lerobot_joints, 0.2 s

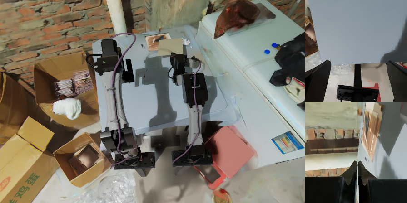R joints 4 133 81 42 12 84, 639 -110 802, 97 -15 -19, -21 -11 -97, 2. L joints 8 86 101 -75 0 0, 311 191 979, 50 7 -86, 13 -99 0, 85. Camera -160 48 1639, 48 -1 -88, -5 -100 -2
{"right_j1.pos": 3.9, "right_j2.pos": 133.4, "right_j3.pos": 80.9, "right_j4.pos": 41.5, "right_j5.pos": 12.2, "right_j6.pos": 83.9, "right_grip.pos": 2, "left_j1.pos": 7.5, "left_j2.pos": 85.8, "left_j3.pos": 101.2, "left_j4.pos": -74.9, "left_j5.pos": -0.5, "left_j6.pos": -0.2, "left_grip.pos": 97}

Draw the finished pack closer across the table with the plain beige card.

{"right_j1.pos": 5.3, "right_j2.pos": 142.0, "right_j3.pos": 93.6, "right_j4.pos": 43.4, "right_j5.pos": 18.4, "right_j6.pos": 84.4, "right_grip.pos": 0, "left_j1.pos": 7.5, "left_j2.pos": 85.8, "left_j3.pos": 101.2, "left_j4.pos": -74.9, "left_j5.pos": -0.5, "left_j6.pos": -0.2, "left_grip.pos": 98}
